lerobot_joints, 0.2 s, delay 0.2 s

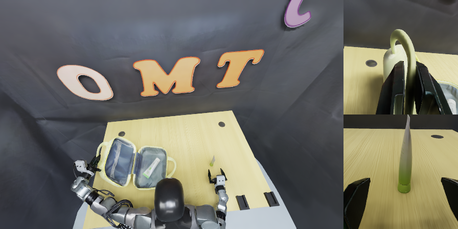R joints 5 -13 -23 3 19 -12 29, 267 -294 71, 99 1 -11, 1 -100 0, 77. L joints -48 83 21 59 -42 33 -71, 322 423 298, 95 -30 -7, -27 -93 25, 9. Camera -62 -11 1094, 64 -1 -77, -6 -100 -3
{"right_j1.pos": 4.8, "right_j2.pos": -12.6, "right_j3.pos": -23.3, "right_j4.pos": 3.5, "right_j5.pos": 19.1, "right_j6.pos": -11.5, "right_j7.pos": 28.9, "right_grip.pos": 94, "left_j1.pos": -47.6, "left_j2.pos": 83.4, "left_j3.pos": 20.5, "left_j4.pos": 59.4, "left_j5.pos": -42.5, "left_j6.pos": 33.5, "left_j7.pos": -71.1, "left_grip.pos": 11}

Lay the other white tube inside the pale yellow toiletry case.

{"right_j1.pos": 1.4, "right_j2.pos": -13.2, "right_j3.pos": -22.9, "right_j4.pos": 5.6, "right_j5.pos": 18.3, "right_j6.pos": -10.6, "right_j7.pos": 27.2, "right_grip.pos": 94, "left_j1.pos": -47.6, "left_j2.pos": 83.4, "left_j3.pos": 20.5, "left_j4.pos": 59.4, "left_j5.pos": -42.5, "left_j6.pos": 33.5, "left_j7.pos": -71.1, "left_grip.pos": 3}
